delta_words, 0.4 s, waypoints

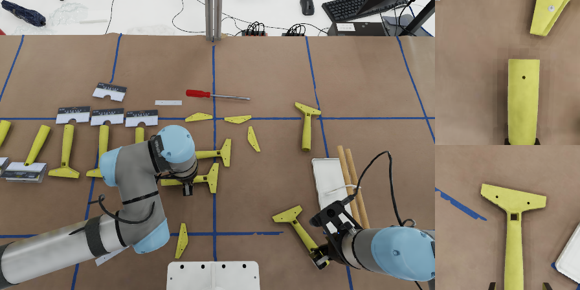R 300 700 -20, 0 100 0, 85 0 53, 53. L -77 755 177, 0 100 0, -10 0 100, 24. Camera 779, 2 93 37, 100 -2 0

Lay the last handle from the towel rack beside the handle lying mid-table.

R right 1 down 1 tipaway 0 close 1 L left 1 down 3 tipaway 0 close 20
